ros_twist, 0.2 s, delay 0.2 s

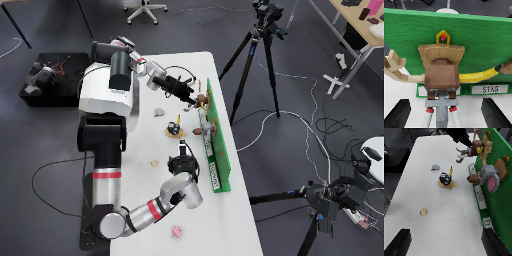R 246 -201 339, -2 81 -58, 100 -2 -7, 87. L 352 242 244, 78 -10 -62, -4 -99 10, 87. Camera 231 -695 1285, 7 57 -82, 99 -13 0

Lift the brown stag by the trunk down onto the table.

right_twist: {linear: {x: 0.000, y: 0.000, z: 0.000}, angular: {x: 0.00, y: 0.00, z: 0.00}}
right_gripper: {position: 0.087}
left_twist: {linear: {x: -0.007, y: 0.007, z: -0.021}, angular: {x: 0.13, y: 0.14, z: 0.05}}
left_gripper: {position: 0.087}
